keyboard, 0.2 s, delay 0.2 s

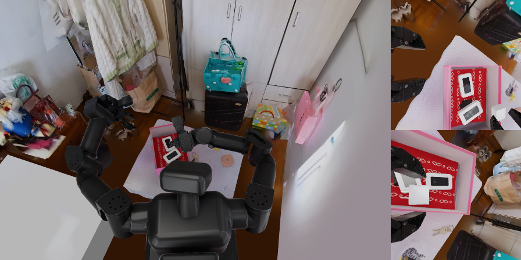R -86 1158 661, -19 85 50, 94 0 35, 40. L -352 1134 759, 41 90 10, 22 0 -97, 25. Camera 1304, 0 84 54, 100 -1 0

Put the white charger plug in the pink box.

R> a19 f18 w12 i1 q1 x40
